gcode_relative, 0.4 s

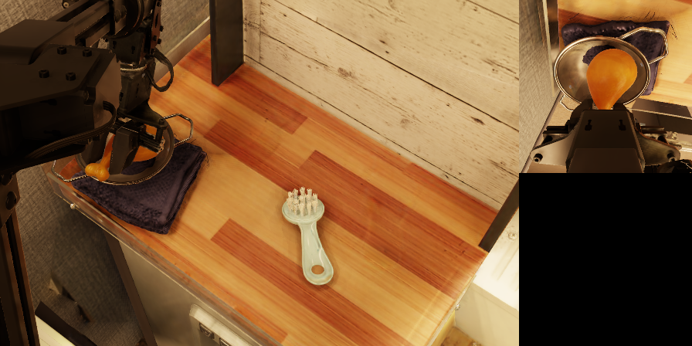R 222 172 64, -46 -5 -89, 21 -98 -5, 18. Camera 16 -163 611, 43 33 -84, 61 -79 0

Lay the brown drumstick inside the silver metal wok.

G91 G1 X0.1 Y0.3 Z-3.6 A0.2 B0.0 C-0.1 S37.3
